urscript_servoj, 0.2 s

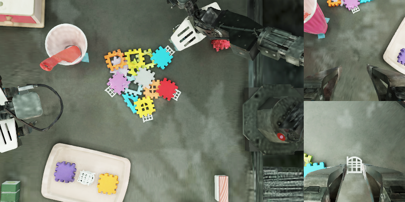R joints -41 7 36 -6 30 15, 250 -188 41, 22 19 -96, 64 -77 0, 27. L joints -2 -24 56 12 37 -28, 20 204 105, 11 -37 -92, -95 -30 1, 51. Camera 13 3 840, 4 -13 -99, 0 -99 13
servoj([-0.7076, 0.1245, 0.6287, -0.0998, 0.5223, 0.2614]) # right
rq_move(119) # right
servoj([-0.0300, -0.4230, 0.9770, 0.2095, 0.6371, -0.4886]) # left
rq_move(0) # left

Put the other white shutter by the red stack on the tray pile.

servoj([-0.7076, 0.1245, 0.6286, -0.1025, 0.5213, 0.2656]) # right
rq_move(144) # right
